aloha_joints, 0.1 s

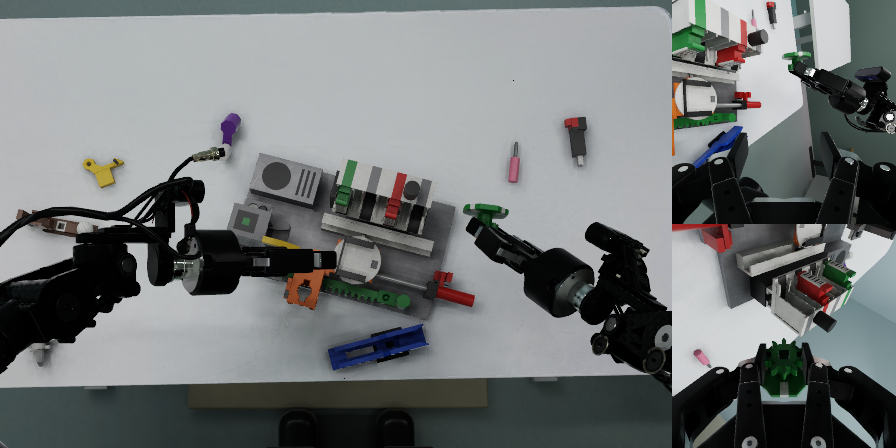R joints 100 -42 -61 106 -11 -18 24, 402 -176 164, 60 52 -61, 9 71 69, 37. L joints -96 42 34 -92 23 -28 -26, 349 48 250, 8 -87 -49, -15 -49 86, 67. Camera 186 27 1243, 21 0 -98, -1 -100 0
[-1.679, 0.736, 0.601, -1.614, 0.409, -0.494, -0.453, 0.76, 1.740, -0.725, -1.067, 1.842, -0.184, -0.319, 0.417, 0.42]

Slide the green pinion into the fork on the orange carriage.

[-1.653, 0.748, 0.560, -1.614, 0.418, -0.505, -0.425, 0.77, 1.759, -0.652, -1.112, 1.859, -0.357, -0.459, 0.445, 0.00]
